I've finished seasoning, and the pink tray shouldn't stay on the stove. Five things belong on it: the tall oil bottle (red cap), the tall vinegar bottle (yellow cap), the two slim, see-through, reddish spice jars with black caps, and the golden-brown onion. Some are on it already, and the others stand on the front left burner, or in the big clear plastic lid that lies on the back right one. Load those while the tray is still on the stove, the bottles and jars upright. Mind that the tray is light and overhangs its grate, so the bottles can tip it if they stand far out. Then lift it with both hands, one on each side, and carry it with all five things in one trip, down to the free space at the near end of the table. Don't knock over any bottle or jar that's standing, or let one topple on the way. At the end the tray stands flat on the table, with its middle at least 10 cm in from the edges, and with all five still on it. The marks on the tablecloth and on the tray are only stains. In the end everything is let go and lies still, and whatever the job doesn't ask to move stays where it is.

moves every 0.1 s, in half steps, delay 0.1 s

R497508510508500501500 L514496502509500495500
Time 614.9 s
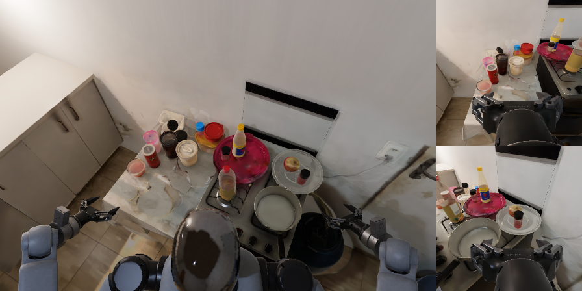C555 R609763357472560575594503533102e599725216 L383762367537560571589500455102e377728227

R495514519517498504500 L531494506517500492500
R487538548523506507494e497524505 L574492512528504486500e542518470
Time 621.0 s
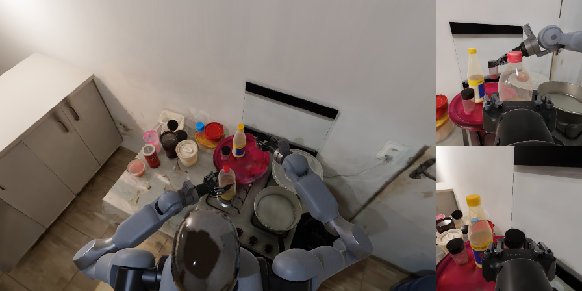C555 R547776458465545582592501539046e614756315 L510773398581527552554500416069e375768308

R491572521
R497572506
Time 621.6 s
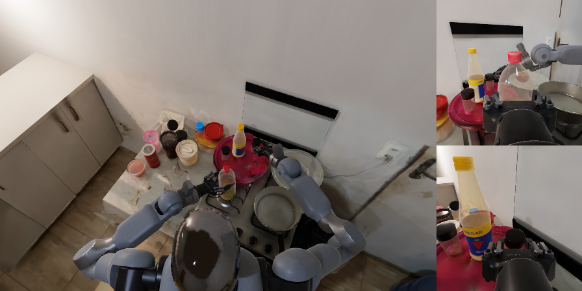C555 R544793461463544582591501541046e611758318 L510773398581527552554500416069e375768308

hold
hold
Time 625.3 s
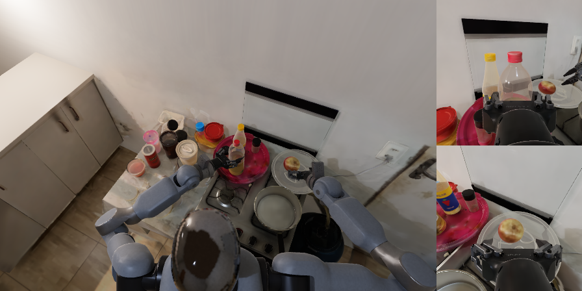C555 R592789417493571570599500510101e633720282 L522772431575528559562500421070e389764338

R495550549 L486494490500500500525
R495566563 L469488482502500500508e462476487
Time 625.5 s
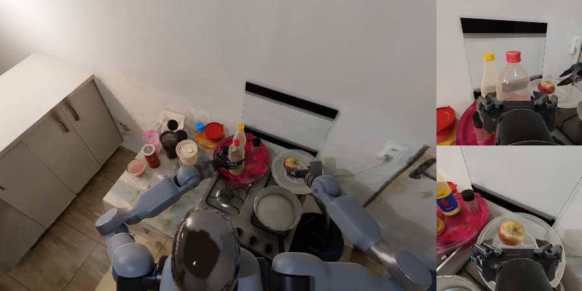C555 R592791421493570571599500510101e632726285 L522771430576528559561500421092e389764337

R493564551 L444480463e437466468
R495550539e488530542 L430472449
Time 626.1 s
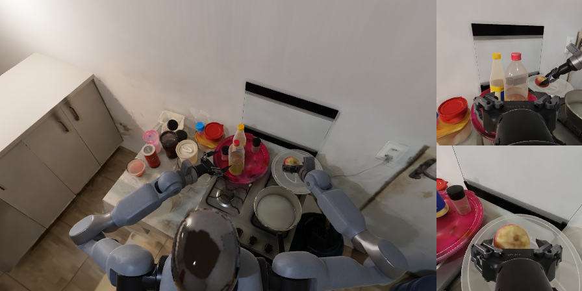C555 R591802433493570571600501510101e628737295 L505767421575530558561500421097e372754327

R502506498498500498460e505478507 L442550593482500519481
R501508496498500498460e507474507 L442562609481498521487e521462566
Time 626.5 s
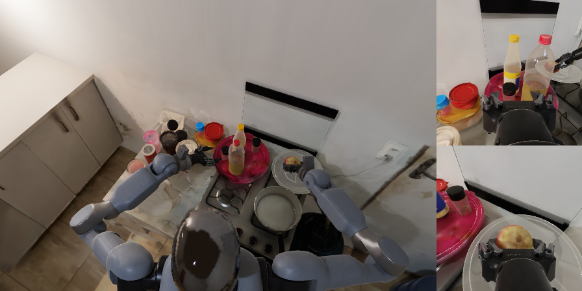C555 R590803433492570571599501510081e629735297 L494779436571549550558497419074e375747337

R503508495 L480570618479498525481
R503506495 L503568621479498523487
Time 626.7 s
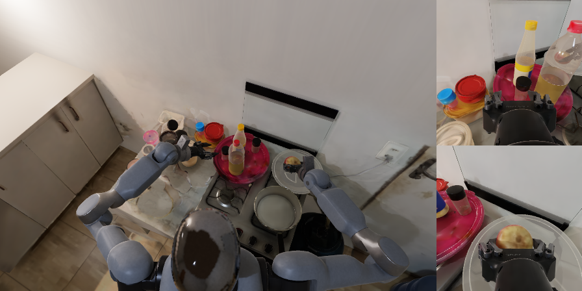C555 R590803433492570571599501510081e629735297 L492786447567559545558496419063e381743347

R501506496e507476505 L524556604482498519485e605438599
R502506498e507474505 L523548592486496518491
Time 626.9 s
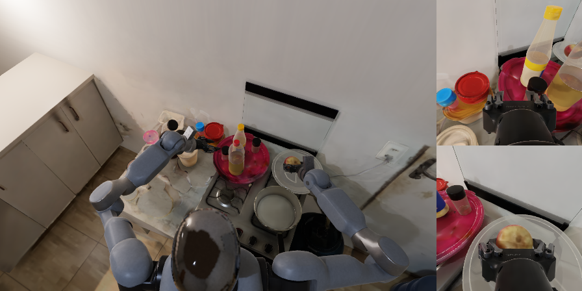C555 R590803433492570571599501510081e629735297 L495792457563567539557494418053e392739357

R502504498 L515534565490498514492
R502504498 L508524545493496509500
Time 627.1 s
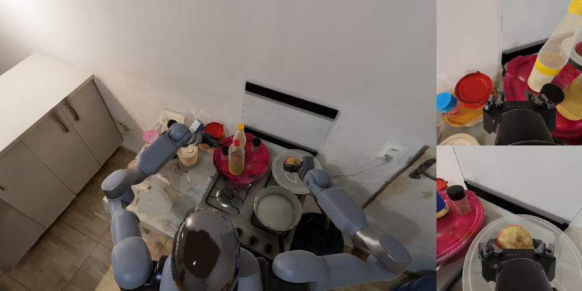C555 R590803433492570571599501510081e629732298 L498796463560571537557494418047e400735364

R501504496 L492512529499496504500
R501504496 L493504511e505486505
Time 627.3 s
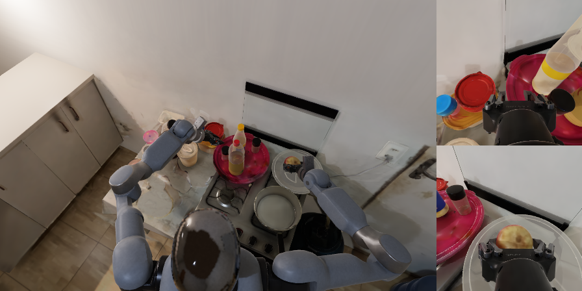C555 R590803433492570571599500510081e629732298 L500798467558574535558493419044e407733367

R502504498 L493500507e498488502
R502504498 L493498507
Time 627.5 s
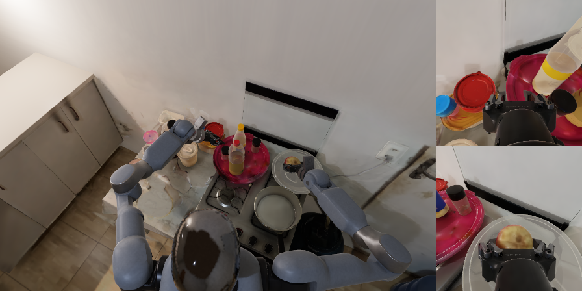C555 R590803433492570571599501510081e629732298 L501799468558574534558493419043e408732368

R502504498 L495498507
R502504498 L495498505
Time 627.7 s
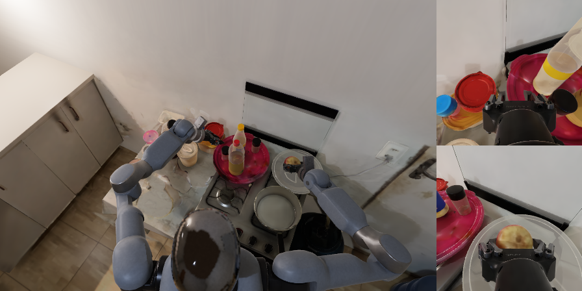C555 R590803433492570571599501510081e629732298 L500799468557574535558493419043e408731368

R502504498 L496498503
R502504498
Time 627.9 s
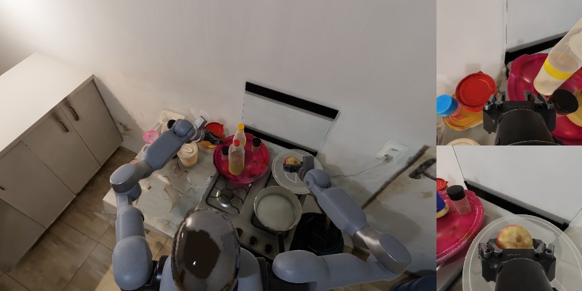C555 R590803433492570571599501510081e629732298 L500799468557574535558493419043e407731368

R502504498
R502504498
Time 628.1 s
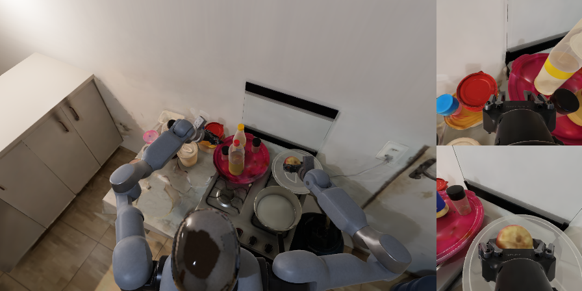C555 R590803433492570571599501510081e629732298 L499799469557574535558494419043e407731368

R502504498
R502486498
R500466498
R481440497502496500490
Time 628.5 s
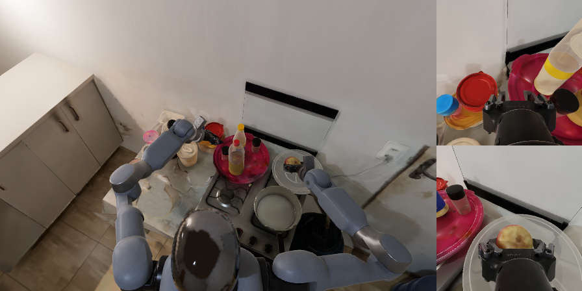C555 R590803433492571570600501510081e629732298 L500799469557574535558494419043e407731368

R460414504504492501490
R418424505506486501490
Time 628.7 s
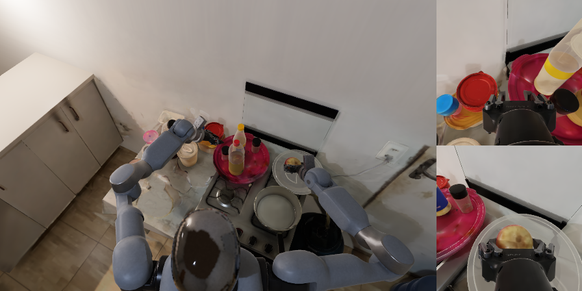C555 R589799431492573568599500511081e630730297 L500799469557574535558494419043e407731368

R387450502508480501490
R354476510505472503490e485518551
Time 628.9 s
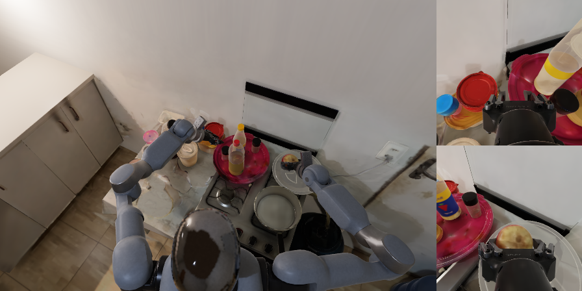C555 R581793431489572568599500516081e630730299 L500799469557574535558494419043e407731368

R348484525503472504490e476520574
R363488543504474501490
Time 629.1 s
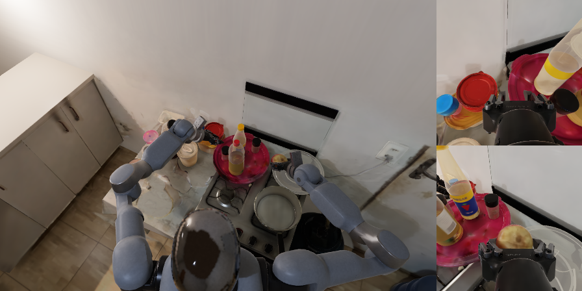C555 R571793431484572567597500523081e629732302 L500799469557574535558494419043e407731368

R381492557504476501490
R420514547502484502490e472496573
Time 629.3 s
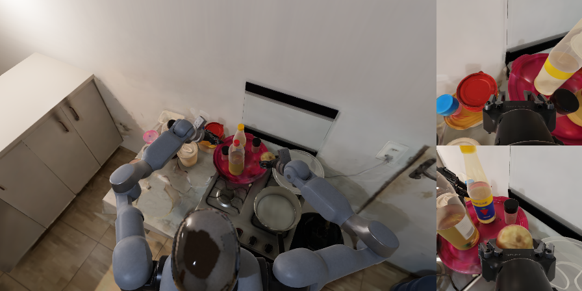C555 R553793435475572565594501535081e625734313 L500799469557574535558494419043e407731368

R450532533502490500490
R480544517
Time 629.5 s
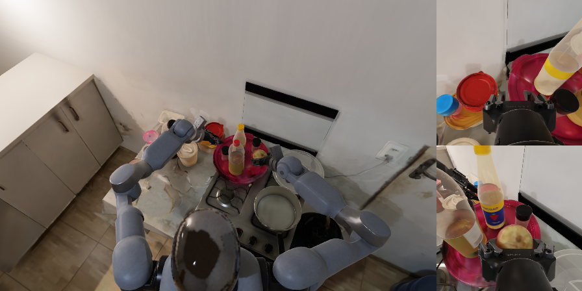C555 R546796439472572564592501539081e622735319 L500799469557574535558494419043e407731368

R489542510
R497532505e499488508
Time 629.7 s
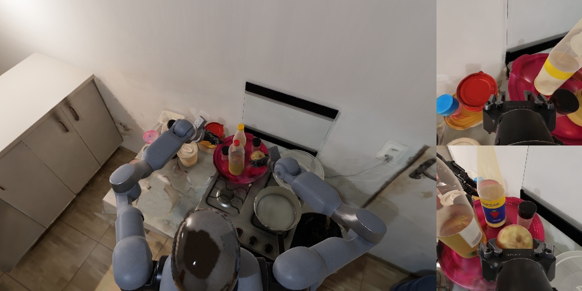C555 R545801440472572564591500540081e621735321 L500799469557574535558494419043e407731368

R494520503e502480512
R494504503
